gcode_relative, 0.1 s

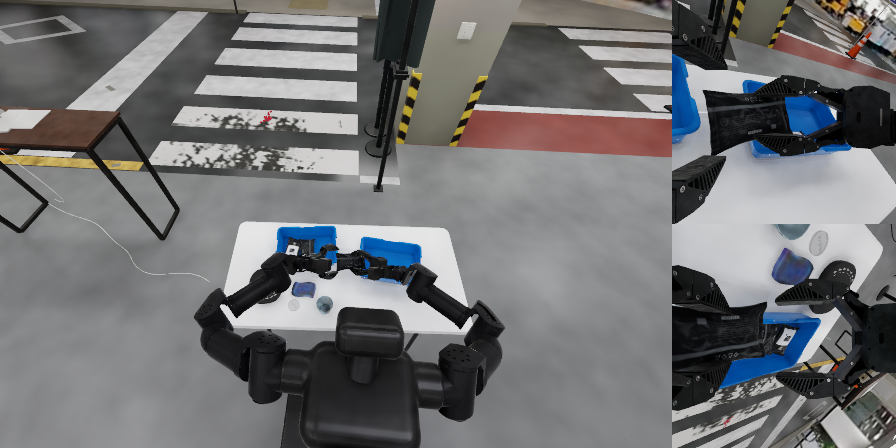R 533 14 180, 42 75 -51, 77 1 64, 57. L 521 79 196, 51 -63 -58, -76 -2 -65, 98. Camera -122 71 1285, 62 2 -79, 8 -100 3

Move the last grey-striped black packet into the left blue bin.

T1 G91 G1 X0.0 Y0.0 Z0.0 A0.0 B0.0 C0.0 S16.9
T2 G91 G1 X3.9 Y-5.2 Z-4.9 A0.0 B0.0 C0.0 S98.4
